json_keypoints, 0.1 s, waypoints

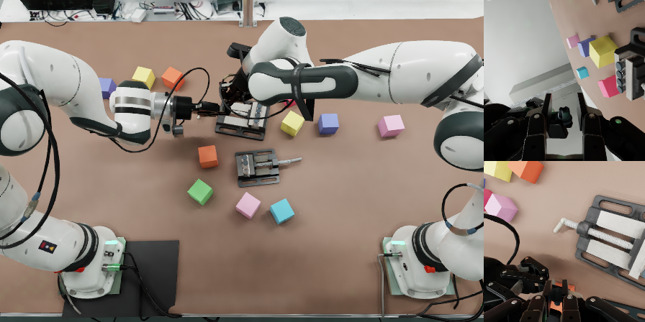R 442 79 201, -2 48 -88, 13 -87 -47, 15. L 419 84 185, 2 -99 -17, 35 17 -92, 32. Camera -85 24 1035, 36 1 -93, 0 -100 -1
{"right": {"points": [445.1, 21.7, 307.0, 439.9, 94.0, 209.8, 444.5, 63.4, 193.1]}, "left": {"points": [417.2, 202.0, 205.0, 428.4, 88.0, 160.8, 410.6, 79.5, 208.4]}}

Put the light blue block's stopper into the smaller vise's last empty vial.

{"right": {"points": [445.2, 21.9, 306.5, 440.2, 94.7, 209.6, 444.8, 63.7, 192.6]}, "left": {"points": [417.1, 201.9, 204.9, 428.3, 87.7, 162.0, 411.0, 79.6, 207.0]}}
